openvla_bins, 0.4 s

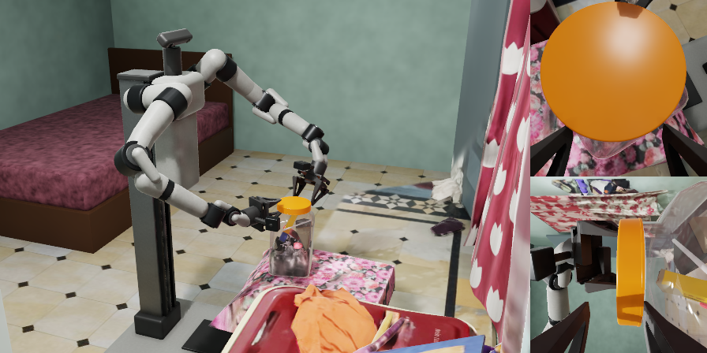R 41 98 1794, 79 -24 56, 3 93 36, 42. L 131 77 1873, -41 90 -14, -74 -24 63, 72. Camera 950, 0 -94 -34

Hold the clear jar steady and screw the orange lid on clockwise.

128 130 128 128 128 128 137 134 131 121 129 182 149 205
